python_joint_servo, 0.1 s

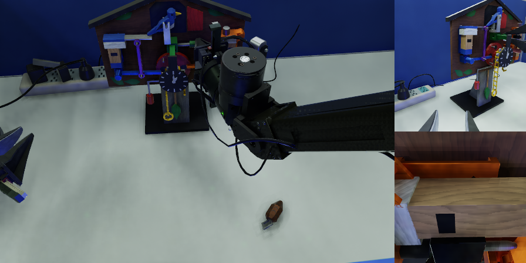R joints 33 113 72 44 19 90, 521 -32 238, 97 25 0, 0 0 -100, 11. L joints 17 97 21 92 54 -11, 366 269 188, 79 -60 14, -61 -79 0, 22. Camera -43 22 618, 68 -6 -73, -9 -100 0
right.servo_j([0.578, 1.981, 1.256, 0.768, 0.338, 1.562])
right.gripper.move(0.011)
left.servo_j([0.300, 1.687, 0.369, 1.611, 0.938, -0.197])
left.gripper.move(0.022)

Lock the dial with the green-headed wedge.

right.servo_j([0.578, 1.981, 1.258, 0.768, 0.335, 1.563])
right.gripper.move(0.000)
left.gripper.move(0.021)
